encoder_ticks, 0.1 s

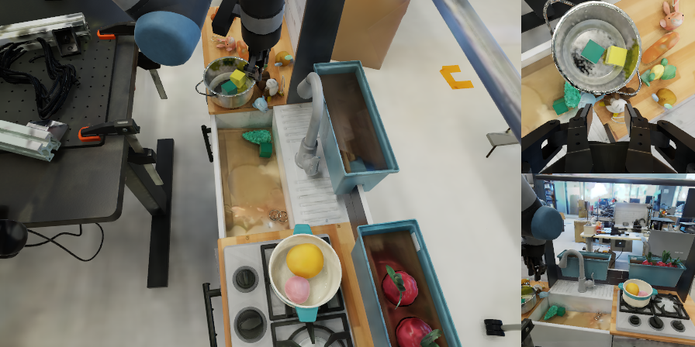R joints -192 -51 105 -142 -78 190, 613 62 119, 1 21 -98, 38 90 20, 38. Camera 580 -488 669, 3 46 -89, 100 -5 1
-134,1465,3245,433,1162,4214,38

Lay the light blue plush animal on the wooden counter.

-151,1483,3238,439,1178,4225,38
